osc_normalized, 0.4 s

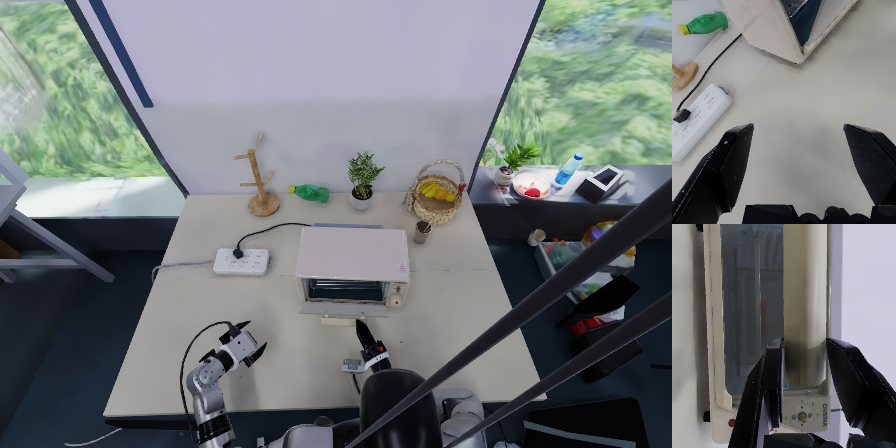R 288 33 113, 88 45 14, -16 1 99, 30. L 264 304 108, 75 -46 -48, -66 -62 -43, 66. Camera -59 76 976, 62 2 -78, 0 -100 -2

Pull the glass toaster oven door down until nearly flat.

[-0.018, -0.174, 0.043, 0.001, 0.239, 0.098, -0.98, 0.073, -0.107, 0.029, 0.192, -0.220, -0.182, -0.36]
